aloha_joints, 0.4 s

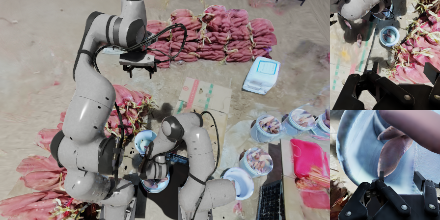R joints 14 59 29 -146 24 190 -146, 141 66 178, -35 19 -92, -43 -90 -2, 65. L joints -4 -2 -10 -78 -1 71 -15, 473 99 918, -8 0 -100, 0 100 0, 89. Camera -106 -26 1547, 54 0 -84, 4 -100 2
[-0.069, -0.036, -0.174, -1.365, -0.026, 1.248, -0.268, 1.00, 0.237, 1.026, 0.514, -2.553, 0.413, 3.316, -2.556, 0.73]

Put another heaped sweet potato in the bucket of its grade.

[-0.069, -0.036, -0.174, -1.365, -0.026, 1.248, -0.268, 1.00, 0.537, 0.474, 0.551, -2.842, 0.667, 3.260, -2.344, 0.74]
